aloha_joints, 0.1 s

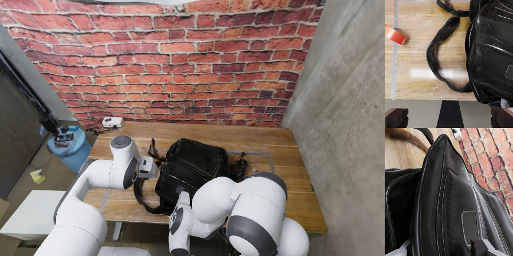R joints 9 12 49 -156 -119 121 134, 296 65 133, 86 10 -50, 50 -30 81, 43. L joints 0 -39 0 -158 1 120 44, 332 251 327, 1 2 -100, 0 -100 -2, 78. Camera -47 -3 1146, 64 1 -77, 3 -100 1
[0.004, -0.677, -0.009, -2.755, 0.014, 2.089, 0.777, 1.00, 0.163, 0.213, 0.859, -2.719, -2.075, 2.114, 2.341, 0.56]

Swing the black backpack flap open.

[0.004, -0.677, -0.009, -2.755, 0.014, 2.089, 0.777, 1.00, 0.131, 0.054, 0.889, -2.712, -1.902, 2.272, 2.214, 0.58]
